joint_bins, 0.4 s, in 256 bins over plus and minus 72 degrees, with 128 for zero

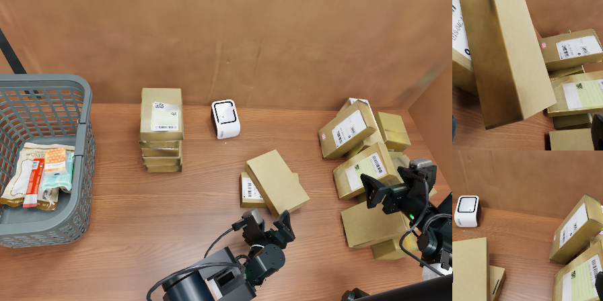R joints -31 49 54 -34 -40 -17, 284 -294 320, 92 17 -35, 18 -98 0, 103. L joints -64 103 26 60 -32 -70, 255 -75 104, 83 -51 -24, -6 -51 86, 94. Camera -17 198 921, 52 -16 -84, -9 -99 13

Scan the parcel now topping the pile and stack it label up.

128 128 128 128 128 128 253 124 146 139 135 117 96 233
